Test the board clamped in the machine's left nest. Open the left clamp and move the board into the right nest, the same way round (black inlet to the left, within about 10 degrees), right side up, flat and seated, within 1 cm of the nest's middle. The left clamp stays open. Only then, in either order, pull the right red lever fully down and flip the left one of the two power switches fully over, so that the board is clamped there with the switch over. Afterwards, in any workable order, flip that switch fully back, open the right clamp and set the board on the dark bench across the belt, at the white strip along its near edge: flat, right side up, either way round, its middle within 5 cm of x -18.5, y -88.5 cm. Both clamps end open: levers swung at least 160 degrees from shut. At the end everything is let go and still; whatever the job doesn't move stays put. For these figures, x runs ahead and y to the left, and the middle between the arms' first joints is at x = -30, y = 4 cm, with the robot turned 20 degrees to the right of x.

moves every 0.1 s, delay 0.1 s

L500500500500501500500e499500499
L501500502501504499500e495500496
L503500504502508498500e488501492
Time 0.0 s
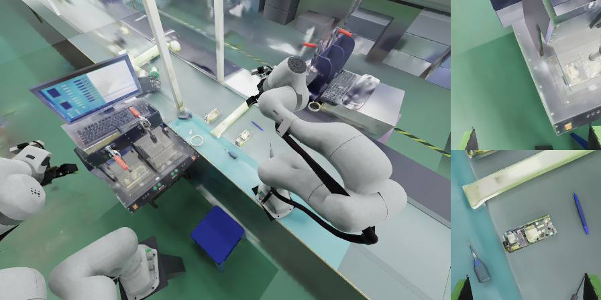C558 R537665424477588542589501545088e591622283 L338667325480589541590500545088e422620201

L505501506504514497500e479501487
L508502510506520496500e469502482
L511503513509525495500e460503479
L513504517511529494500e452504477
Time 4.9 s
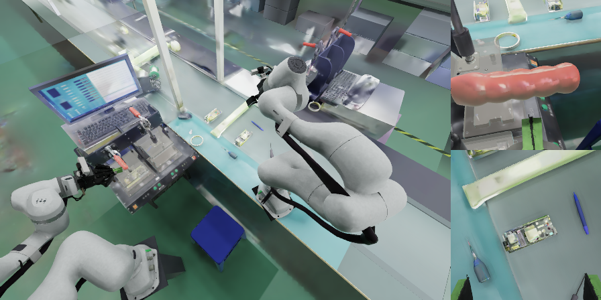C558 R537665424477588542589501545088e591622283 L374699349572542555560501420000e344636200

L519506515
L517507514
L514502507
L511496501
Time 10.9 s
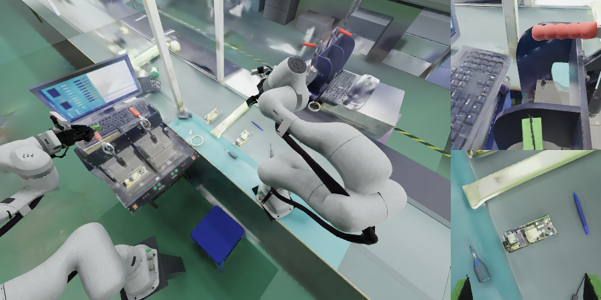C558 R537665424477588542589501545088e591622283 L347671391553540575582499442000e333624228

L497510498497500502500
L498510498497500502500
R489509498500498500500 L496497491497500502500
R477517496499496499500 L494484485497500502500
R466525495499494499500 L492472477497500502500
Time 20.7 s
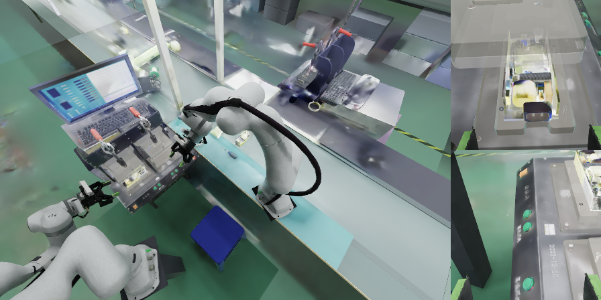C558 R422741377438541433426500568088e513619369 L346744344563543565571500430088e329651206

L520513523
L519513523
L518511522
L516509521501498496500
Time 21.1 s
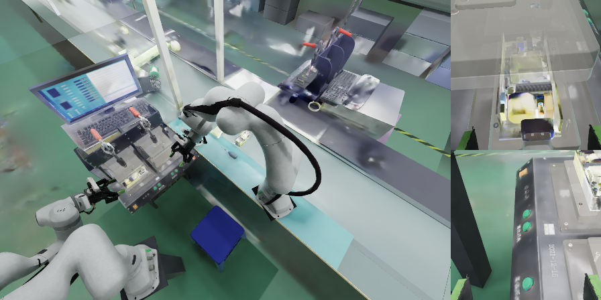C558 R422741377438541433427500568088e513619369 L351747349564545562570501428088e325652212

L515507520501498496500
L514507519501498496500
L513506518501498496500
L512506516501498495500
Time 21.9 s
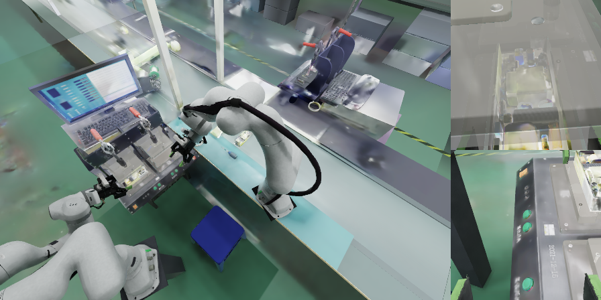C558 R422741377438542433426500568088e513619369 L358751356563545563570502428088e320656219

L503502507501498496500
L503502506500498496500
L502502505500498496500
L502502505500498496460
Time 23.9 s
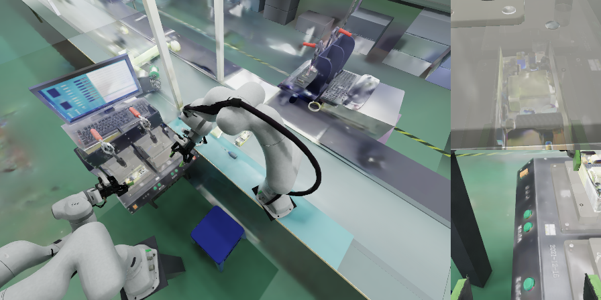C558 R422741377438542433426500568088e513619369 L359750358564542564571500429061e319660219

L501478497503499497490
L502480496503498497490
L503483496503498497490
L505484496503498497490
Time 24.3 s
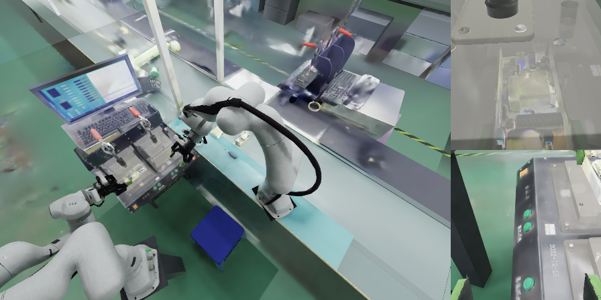C558 R422741377438542433426500568088e513619369 L357748359564541565571500430061e320660218

L508485495503499497490
L510485493503499497490
L519485484502499497490
L526486474502499498490
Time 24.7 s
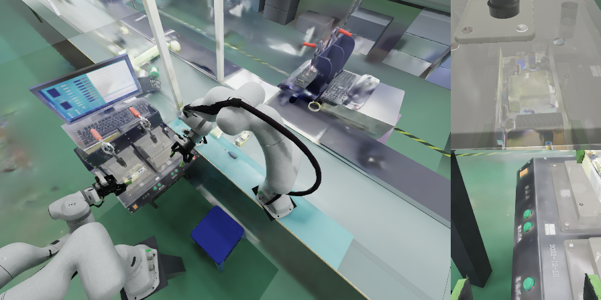C558 R422741377438542433427500568088e513619369 L358748358564540565571500430061e320660216

L534486465502499498490
L539489457
L533492461
L534496458
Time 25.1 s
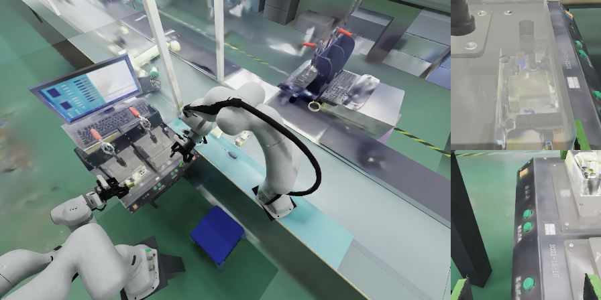C558 R422741377438542433427500568088e513619369 L365745352566536566572497430061e324660210

L535498455500500504490
L531500460499501505490
L538501464498501505490
L545501469498501505490
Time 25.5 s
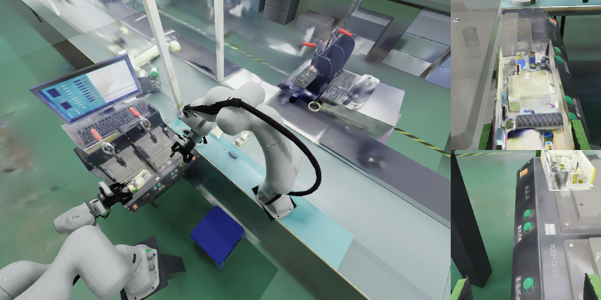C558 R422741377438542433427500568088e513619369 L373744344565534568572498431061e329659203

L541502475498501505490
L543502490498501505490
L541502504498501504490
L537502510498502504490
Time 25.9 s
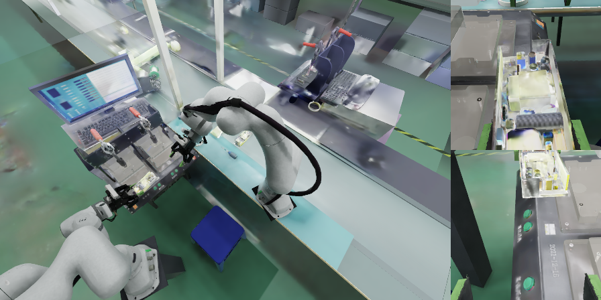C558 R422741377438542433427500568088e513619369 L382744342564535568573498432061e329658204

L539502517499503503490
L536500522
L532497523
L528496521
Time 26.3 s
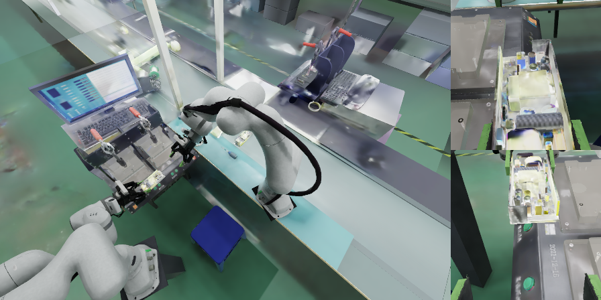C558 R422741377438542433427500568088e513619369 L390745347565539565571501429061e322659213

L522496517
L517497514501498498490
L513498511500497498490
L512498508500498498490
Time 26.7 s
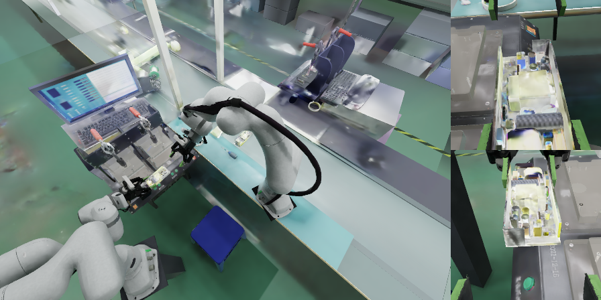C558 R422741377438542433427500568088e513619369 L395745352565539565570501429061e317664223

L512498507
L512498506
L511498506
L511498505
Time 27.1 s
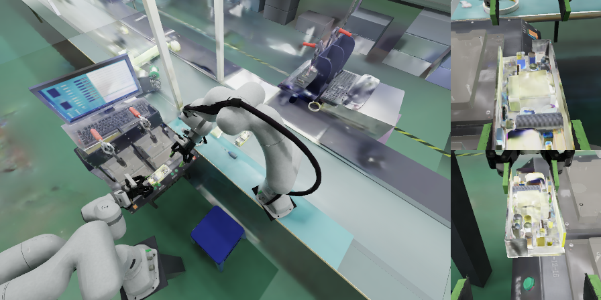C558 R422741377438542433427500568088e513619369 L397745355565538565571501429061e315667227

L509497503
L507497501
L506497499
L505497498
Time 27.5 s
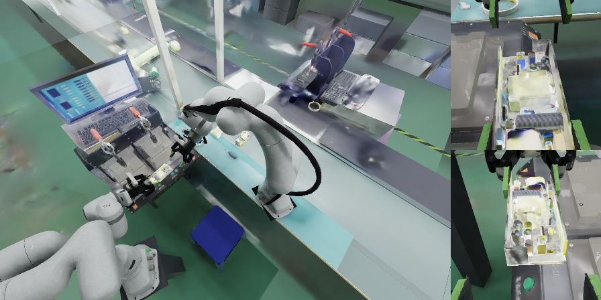C558 R422741377438542433427500568088e513619369 L398745356565538565570501429061e314668229

L505497498
L505496498
L506496497
L505496497
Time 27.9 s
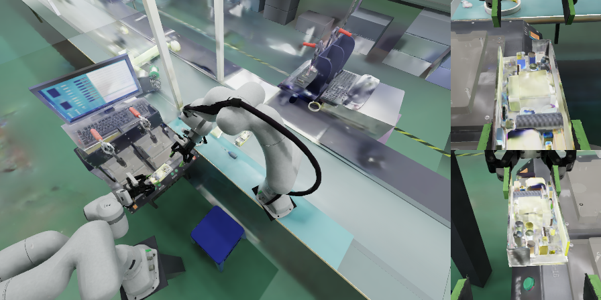C558 R422741377438542433427500568088e513619369 L399745356565538566572498430061e314669229

L503497497
L500498498
hold
L498499500
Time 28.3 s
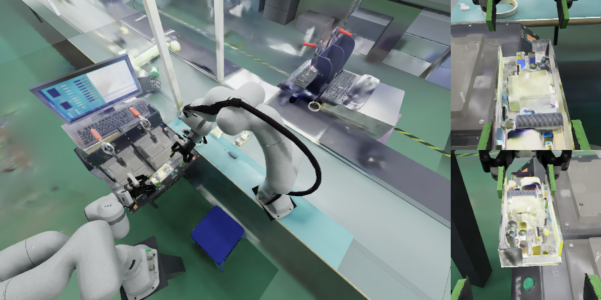C558 R422741377438542433427500568088e513619369 L400745356565538566571499430061e314669229

L498499500
L498500499
L498500499
L498500499
L498500499
L498500499
L498500499
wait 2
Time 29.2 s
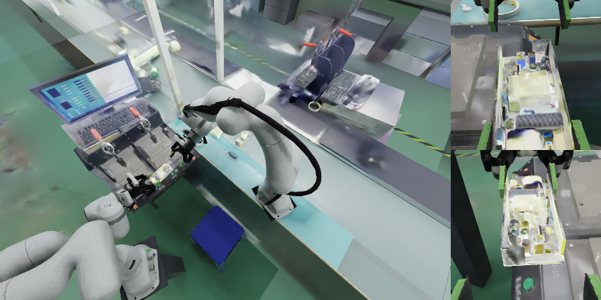C558 R422741377438542433426500568088e513619369 L400744356565537566572500430061e314669229

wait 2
L501501499
L501501499
R495501495501500499500 L501501499
R489502490 L501501499
R482503484502499499500
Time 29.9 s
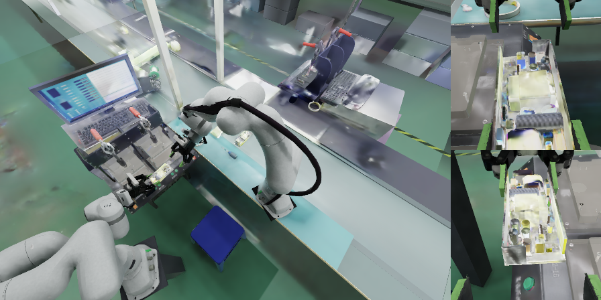C558 R422741377439542433426500568088e513619368 L399744356565537567572500430061e314669229

R477502481502498499500
R474502482
R475502485501499499500
R480504490
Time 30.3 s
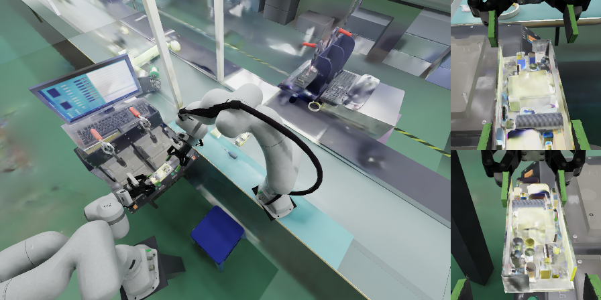C558 R417742370441545433425500566088e512619366 L400744356565537566572500430061e314669229

R482505494500500500493
R484506496500500500493
R485507497500501500493
R486508498
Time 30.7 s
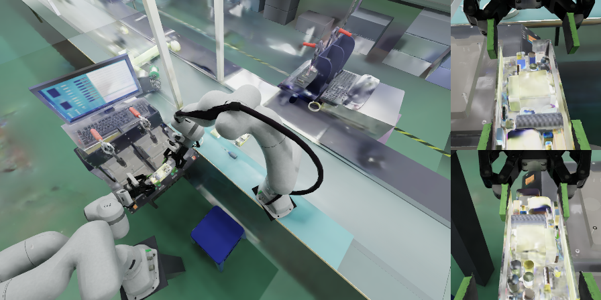C558 R414741367442546432424500565081e511619364 L400744356565537566572500430061e314669229

R486509497
R486509497
R487509498
R487508499499500500494
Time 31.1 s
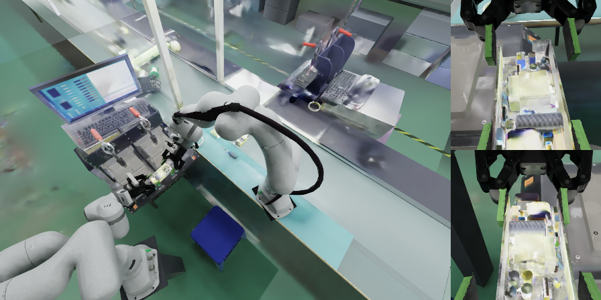C558 R412741365442547433424500565081e510619363 L400744356565537566572500430061e314669229

R488508499499500500494
R489508501500500500494
R491508501
R493508502
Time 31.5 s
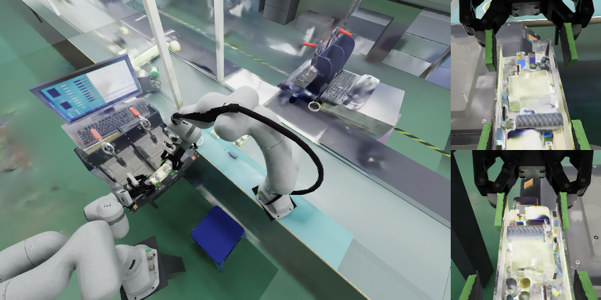C558 R410741364443547433424500565075e509620363 L400744356565538566572500430061e314669229

R494508502
R494507503
R494507503
R494507502
R495505502
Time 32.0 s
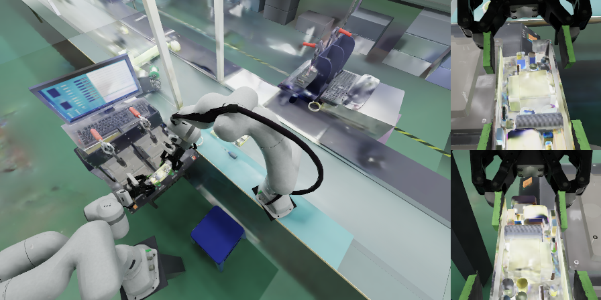C558 R410742365443547433424499564075e509621363 L399744356565538566572500430061e314669229

R497503501
hold
R500498500
R501496499
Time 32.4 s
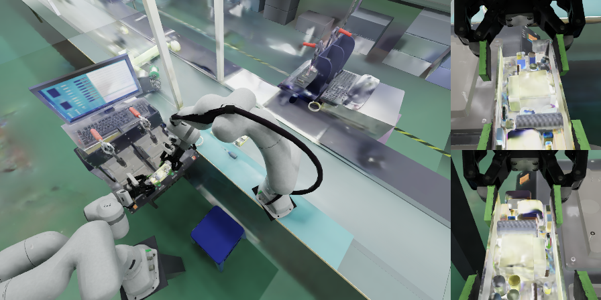C558 R408744365443547433424500565075e507622364 L399744356565538566572500430061e314669229

R501496499
R501497499
R501497499
R502497499
R502497499
R502497499
R502497500
R502498500
R502498500
R502499500
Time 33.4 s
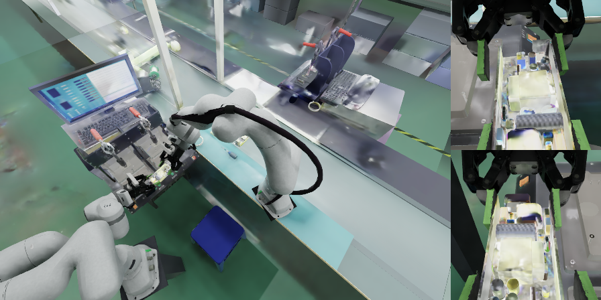C558 R408744365443547433424500565075e507622364 L400744356565538566571500430061e314669229

R502500500
R502500500
R502500500
R503500499500500500495
R503500499500500500495
R503500499500500500491
R502500499
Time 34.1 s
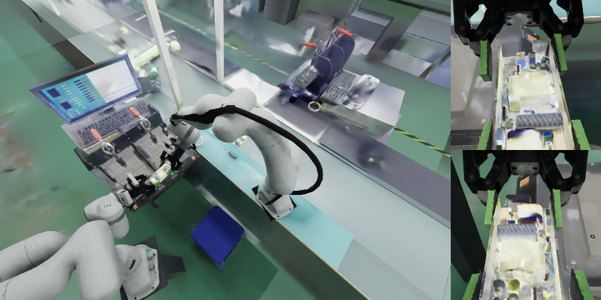C558 R408743365443547433424500565070e507622364 L400744356565538566571500430061e314669229

R501500499500500501493
hold
R500501500500500501493
R499501500
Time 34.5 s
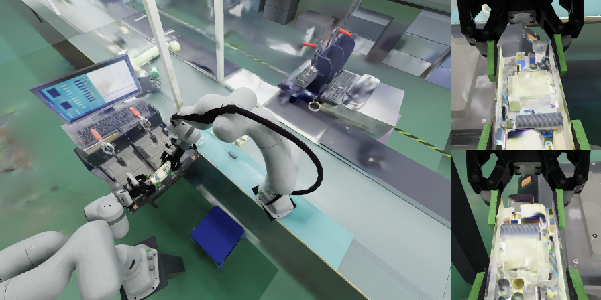C558 R409743364443546433424500565063e508622364 L400744356565538566571500430061e314669229

R499501500500500501460
R499500500500500501460
R499500500500500501460
R499500500500500501460
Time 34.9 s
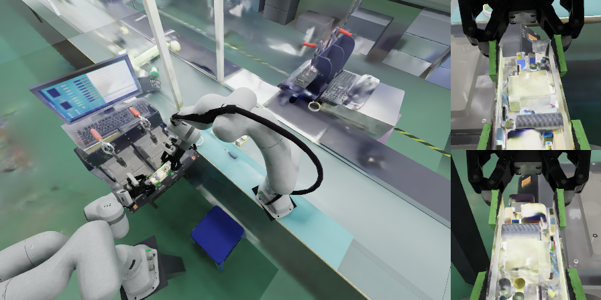C558 R409743364443546433424500565061e508622364 L399744356565538566571500430061e314669229

hold
hold
hold
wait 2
L500500500500499500527
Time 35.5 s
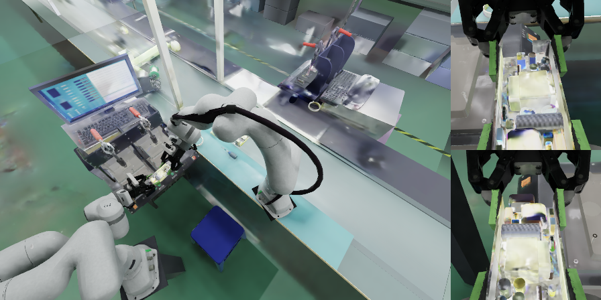C558 R409744364442546433424500565061e508622364 L400744356565538566571500430061e314669229

L500500500500499500527
L500500500500499500527
L500500500500499500521
L500500500500499500508
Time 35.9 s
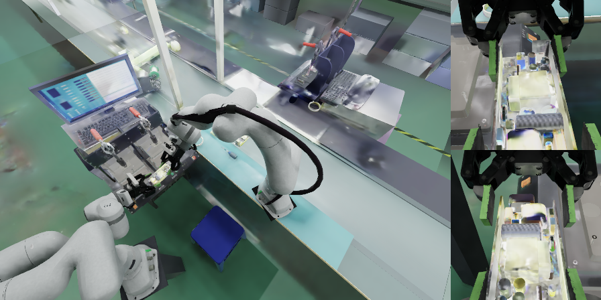C558 R409743364442546433424498565061e508622364 L400744356565538566571500430084e314669229

hold
hold
hold
hold
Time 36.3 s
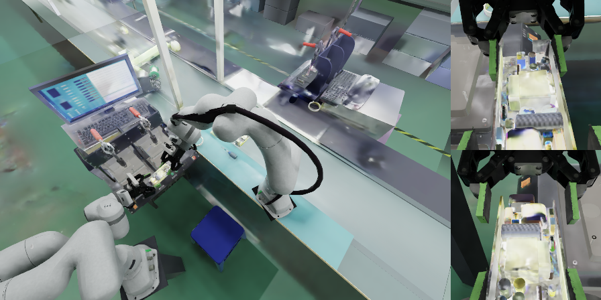C558 R409743364442546433424498565061e508622364 L399744356564538566572500430088e314669229

hold
hold
hold
R508501510
R517502520498501500490
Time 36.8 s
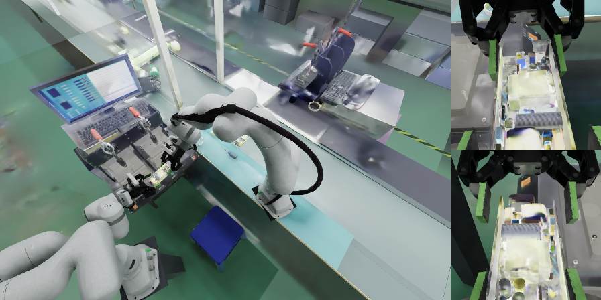C558 R409744365442546433424499565061e508622364 L399745356564538566572500431088e314669229

R527503530498502501490
R535504536498501502490
R532504528
R533504527499498502490
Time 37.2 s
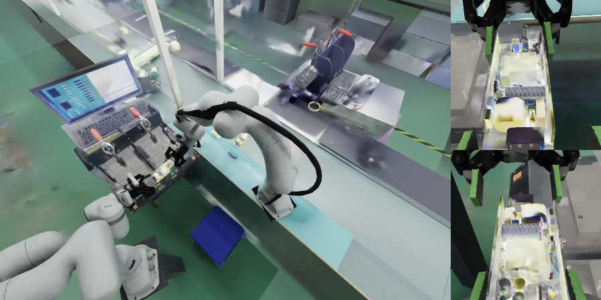C558 R414744373438543434427501568061e509622368 L400745356564538566572500430088e314669229

R533504527500498501490
R528504521501497501490
R519504528501497501490
R510505534501497501490
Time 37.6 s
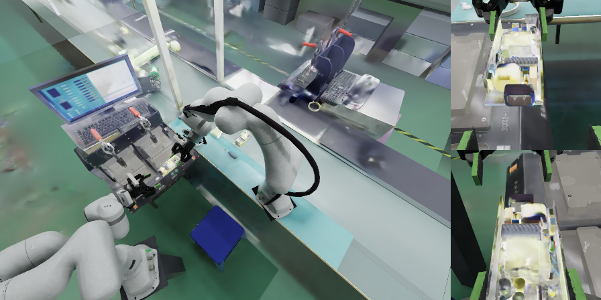C558 R421745381436540434429501570061e511623373 L400745356564538566572500430088e314669229

R493505535501496501490
R478506535501496501490
R477507525501495500490
R472509523501495498490
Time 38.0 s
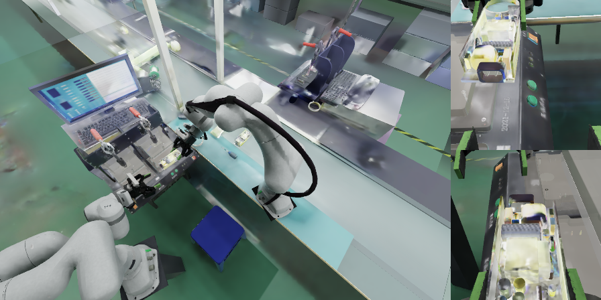C558 R419744392434538436430499571061e511626377 L400745356564538566572500430088e314669229

R471509521501495498490
R475507519501495498490
R476506518501495498490
R479506517501495498490
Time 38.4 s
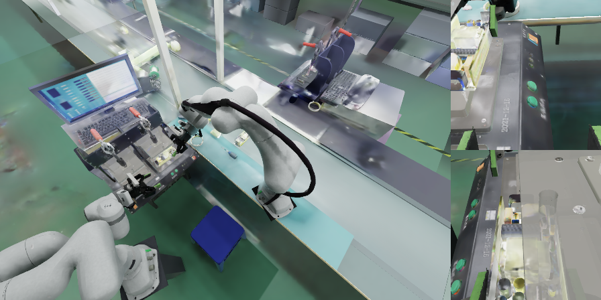C558 R411745398434538435430499571061e508632380 L400744356564538567572500431088e314669229

R482506516501496498490
R485505513501496498490
R491508508501496498490
R496510504501495498490
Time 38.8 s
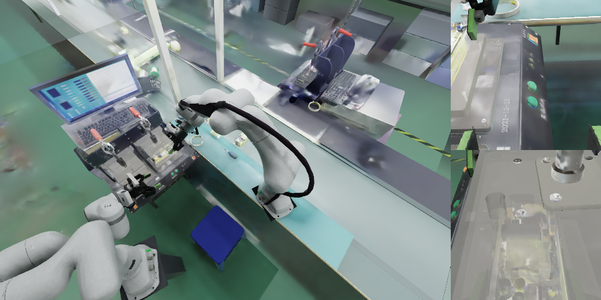C558 R405746402434538435430499571061e506637382 L400744356564538567572500431088e314669229

R500511501501495498490
R501512500501496498490
R502511499501496498490
R502511499501496498490
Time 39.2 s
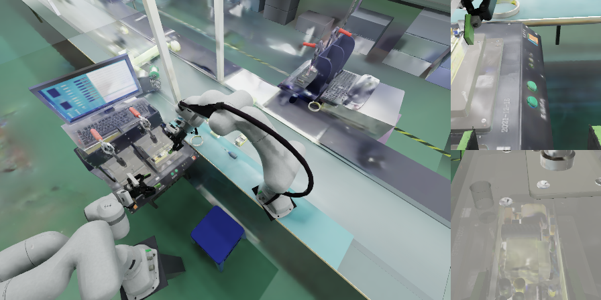C558 R404748403435538435429499571061e505640383 L400744356564538567572500431088e314669229

R501510500501496498490
R501510500501496498490
R501510500502496498490
R501511500502496498490
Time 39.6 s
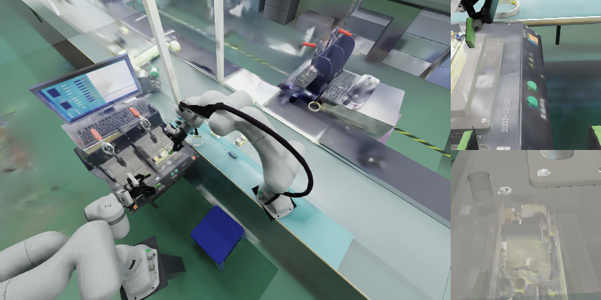C558 R404749403435538434429500571061e505641383 L400744356564538567572500431088e314669229

R501511500502496498490
R501511500502496498490
R501511500502496498490
R502511500502496498490
R502511500502496498490
R502510500502497498490
R501509500
